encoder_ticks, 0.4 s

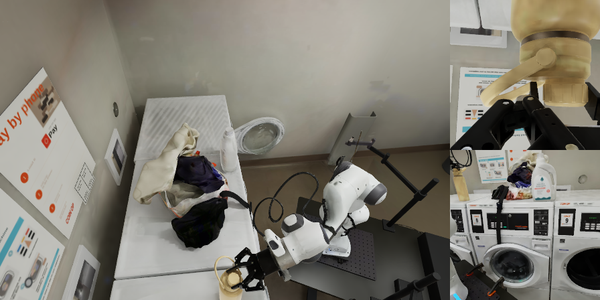R joints -69 2 123 -101 -47 157 50, 452 580 278, 73 53 -43, -59 81 0, 49. Camera 394 829 1170, 22 -66 -72, -95 -32 0
1257,2071,3453,895,1518,3831,2616,49

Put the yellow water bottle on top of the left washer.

1256,2071,3453,892,1520,3832,2614,64
